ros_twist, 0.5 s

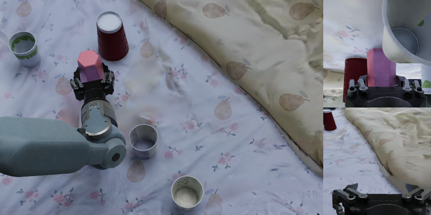R 309 -326 114, 80 22 -56, 29 -96 4, 104. L 667 231 61, 89 23 -40, -25 97 0, 62. Camera 124 36 913, 45 1 -89, 2 -100 0

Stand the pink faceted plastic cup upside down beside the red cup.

right_twist: {linear: {x: 0.000, y: 0.000, z: 0.000}, angular: {x: 0.00, y: 0.00, z: 0.00}}
right_gripper: {position: 0.104}
left_twist: {linear: {x: -0.001, y: 0.000, z: -0.001}, angular: {x: 0.00, y: 0.00, z: 0.01}}
left_gripper: {position: 0.051}
